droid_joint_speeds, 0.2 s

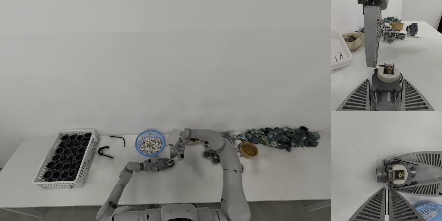R joints 39 -9 -147 -77 -14 36 10, 509 0 67, 3 28 -96, -24 93 27, 4. L joints 67 38 22 -86 -17 -1 -56, 468 31 33, 25 -88 -41, -96 -28 0, 66. Camera -79 40 1299, 68 0 -73, -2 -100 -2

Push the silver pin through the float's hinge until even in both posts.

[0.02, -0.03, -0.01, -0.11, 0.00, -0.06, 0.02, 0.95, 0.00, 0.00, 0.00, 0.00, 0.00, 0.00, 0.00, 0.52]
